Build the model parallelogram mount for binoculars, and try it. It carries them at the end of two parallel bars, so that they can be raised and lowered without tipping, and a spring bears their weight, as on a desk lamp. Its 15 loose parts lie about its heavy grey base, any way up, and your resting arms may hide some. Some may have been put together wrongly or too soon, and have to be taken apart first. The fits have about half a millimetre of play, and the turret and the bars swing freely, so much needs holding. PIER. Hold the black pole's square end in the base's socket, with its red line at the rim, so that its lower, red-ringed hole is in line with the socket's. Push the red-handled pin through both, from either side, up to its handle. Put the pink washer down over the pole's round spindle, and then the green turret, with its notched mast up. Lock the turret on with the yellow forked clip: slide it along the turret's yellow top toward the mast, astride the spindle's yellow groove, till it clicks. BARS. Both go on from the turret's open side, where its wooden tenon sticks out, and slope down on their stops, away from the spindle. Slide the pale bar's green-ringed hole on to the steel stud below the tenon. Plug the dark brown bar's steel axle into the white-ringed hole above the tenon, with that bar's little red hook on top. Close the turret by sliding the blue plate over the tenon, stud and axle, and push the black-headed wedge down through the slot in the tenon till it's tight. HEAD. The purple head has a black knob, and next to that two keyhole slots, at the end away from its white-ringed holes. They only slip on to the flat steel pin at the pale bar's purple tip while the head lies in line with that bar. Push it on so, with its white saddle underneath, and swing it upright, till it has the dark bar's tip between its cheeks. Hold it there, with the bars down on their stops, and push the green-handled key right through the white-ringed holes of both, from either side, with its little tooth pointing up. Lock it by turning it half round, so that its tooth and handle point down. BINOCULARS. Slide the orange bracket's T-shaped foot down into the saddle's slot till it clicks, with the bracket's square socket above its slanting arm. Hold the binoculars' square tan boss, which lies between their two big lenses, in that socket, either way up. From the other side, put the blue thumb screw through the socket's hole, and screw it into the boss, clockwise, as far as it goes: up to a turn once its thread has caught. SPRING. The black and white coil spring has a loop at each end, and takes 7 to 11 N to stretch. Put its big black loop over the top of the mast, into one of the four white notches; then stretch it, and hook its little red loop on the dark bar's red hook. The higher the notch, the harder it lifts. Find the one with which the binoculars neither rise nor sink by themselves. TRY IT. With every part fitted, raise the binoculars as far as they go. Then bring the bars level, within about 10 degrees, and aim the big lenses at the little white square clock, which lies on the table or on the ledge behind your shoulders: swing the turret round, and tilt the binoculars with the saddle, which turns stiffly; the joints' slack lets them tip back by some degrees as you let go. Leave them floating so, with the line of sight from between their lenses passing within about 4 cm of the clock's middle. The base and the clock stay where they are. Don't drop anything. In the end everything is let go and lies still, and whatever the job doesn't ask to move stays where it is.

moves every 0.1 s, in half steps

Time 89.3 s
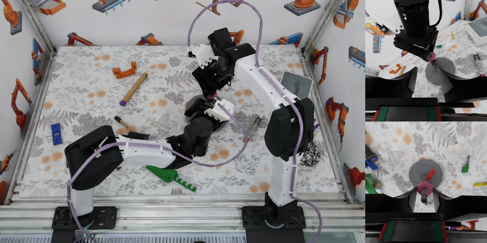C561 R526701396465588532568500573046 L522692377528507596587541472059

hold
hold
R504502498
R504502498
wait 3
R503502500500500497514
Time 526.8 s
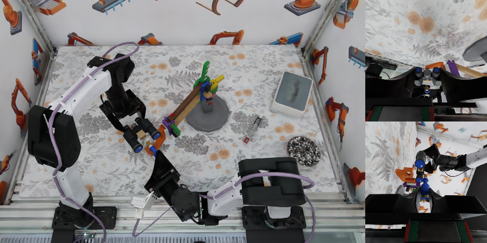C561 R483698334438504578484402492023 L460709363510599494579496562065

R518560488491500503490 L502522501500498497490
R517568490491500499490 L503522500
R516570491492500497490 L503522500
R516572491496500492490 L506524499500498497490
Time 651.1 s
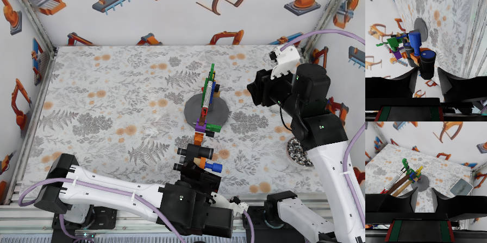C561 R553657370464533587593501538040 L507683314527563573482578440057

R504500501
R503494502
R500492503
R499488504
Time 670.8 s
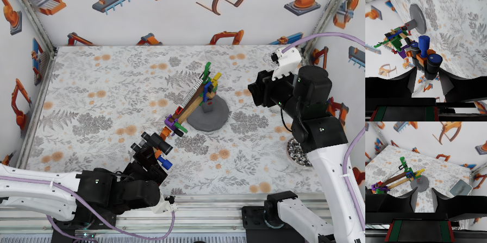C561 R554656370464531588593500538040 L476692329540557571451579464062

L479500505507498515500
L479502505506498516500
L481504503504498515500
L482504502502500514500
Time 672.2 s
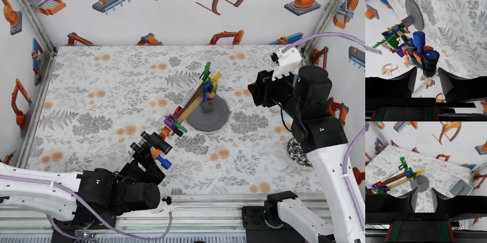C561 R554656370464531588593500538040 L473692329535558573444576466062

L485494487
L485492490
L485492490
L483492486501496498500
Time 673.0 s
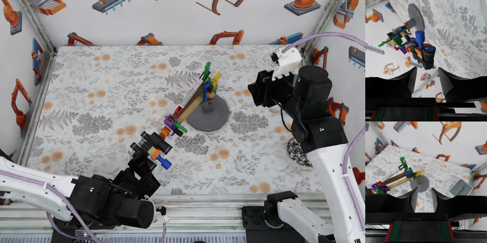C561 R554656370464531588593500538040 L471688321539558571445577467062

L473486462503504502500
L473490459503506502500
L472492466503506502500
L473494476503504502500
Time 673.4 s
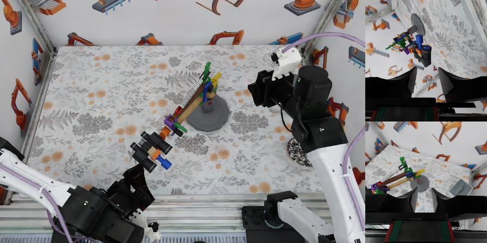C561 R554656370464531588593500538040 L470686313545559567442577472062

L475494483505502503500
L481496492505498503500
L486498495506500502500
L491498496506502502500
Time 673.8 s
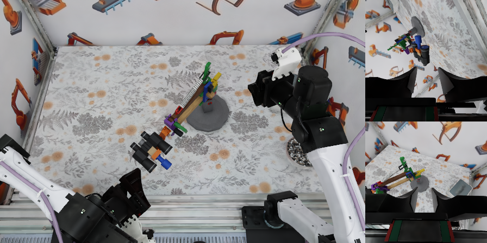C561 R554656370464531588593500538040 L469686310547559566441577473062

L493498493506506502500
L496498492506506502500
L497498491506506502500
L496498495506504502500
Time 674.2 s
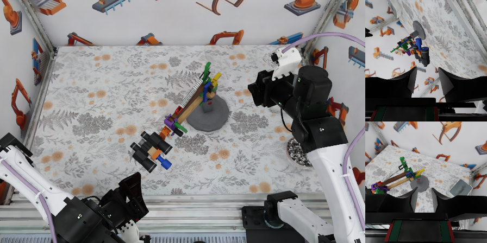C561 R554656370464531588593500538040 L469686307551559563440577476062

L494498501506500502500
L494498505506498502500
L494498508506498502500
L494498508505498503500
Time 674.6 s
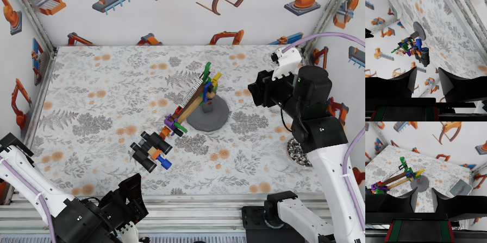C561 R554656370464531588593500538040 L469686307551559563440577477062

L494498508505498503500
L495498507
L497498505
L498500503
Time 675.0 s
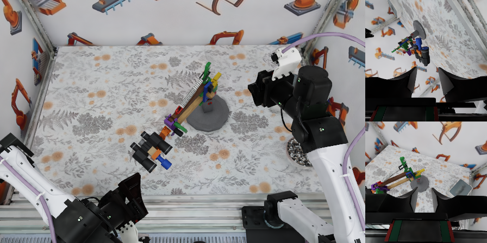C561 R554656370464531588593500538040 L469685307550558564439576478062

hold
hold
hold
hold
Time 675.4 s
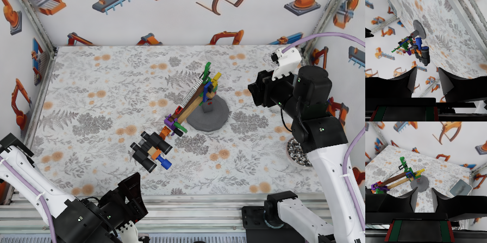C561 R554656370464531588593500538040 L469685307550558564439576478062

hold
hold
hold
hold
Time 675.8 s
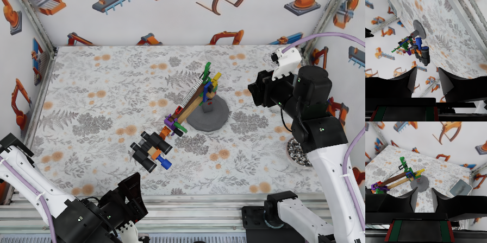C561 R554656370464531588593500538040 L469685307550558564439576478062

hold
hold
hold
hold
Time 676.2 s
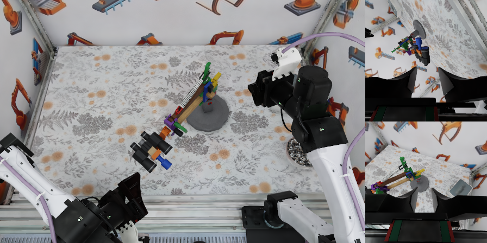C561 R554656370464531588593500538040 L469685307550558564439576478062

done
